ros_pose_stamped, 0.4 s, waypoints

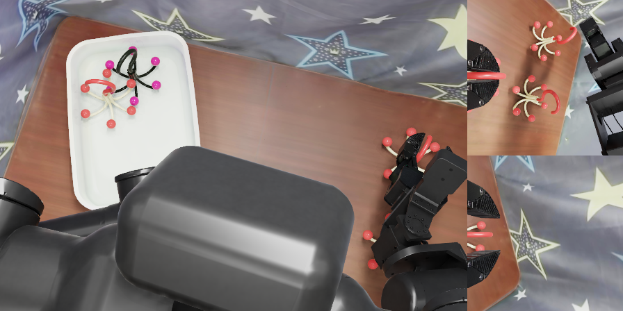R 348 -289 191, 79 -25 -56, -31 -95 0, 41. L 187 -110 169, 23 -71 -66, -95 -31 0, 8. Camera 38 -6 1179, 21 5 -98, 23 -97 0
right_pose: {position: {x: 0.3476, y: -0.2886, z: 0.1909}, orientation: {x: 0.872, y: -0.137, z: 0.464, w: 0.072}}
right_gripper: {position: 0.0412}
left_pose: {position: {x: 0.1871, y: -0.1101, z: 0.1694}, orientation: {x: 0.738, y: -0.535, z: 0.332, w: 0.242}}
left_gripper: {position: 0.0084}

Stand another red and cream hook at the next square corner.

right_pose: {position: {x: 0.3475, y: -0.2887, z: 0.1908}, orientation: {x: 0.873, y: -0.137, z: 0.463, w: 0.072}}
right_gripper: {position: 0.0420}
left_pose: {position: {x: 0.1867, y: -0.1116, z: 0.1281}, orientation: {x: 0.738, y: -0.539, z: 0.330, w: 0.238}}
left_gripper: {position: 0.0415}
